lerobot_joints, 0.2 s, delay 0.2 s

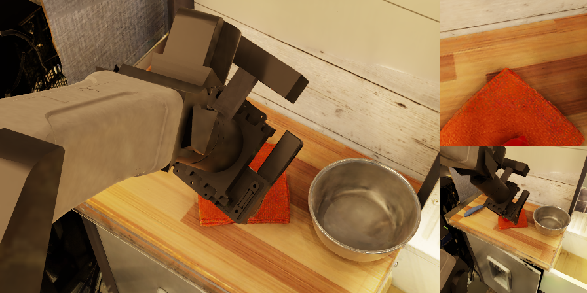R joints 13 78 38 -18 14 19, 281 37 25, 55 -12 -83, -19 -98 2, 74. Camera -26 -159 605, 49 33 -81, 55 -83 0
{"j1.pos": 12.9, "j2.pos": 78.4, "j3.pos": 37.8, "j4.pos": -18.1, "j5.pos": 14.1, "j6.pos": 19.4, "grip.pos": 100}

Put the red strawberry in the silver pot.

{"j1.pos": 12.7, "j2.pos": 78.4, "j3.pos": 37.7, "j4.pos": -16.3, "j5.pos": 13.1, "j6.pos": 18.6, "grip.pos": 100}
